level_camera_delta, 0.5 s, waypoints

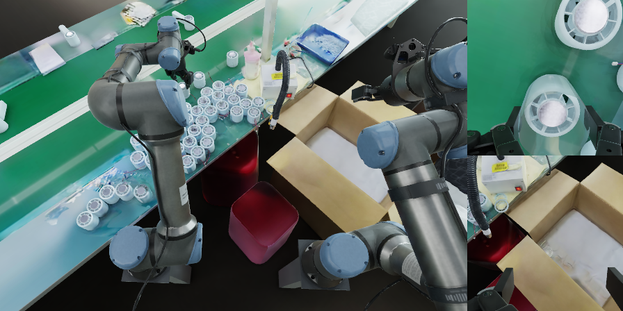R 381 591 497, 0 87 49, 100 2 -4, 87. L -240 945 886, 0 100 0, 89 0 -45, 63. Camera 1019, 0 88 48, 100 0 0

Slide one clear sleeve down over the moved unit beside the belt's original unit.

L500506500500500500460
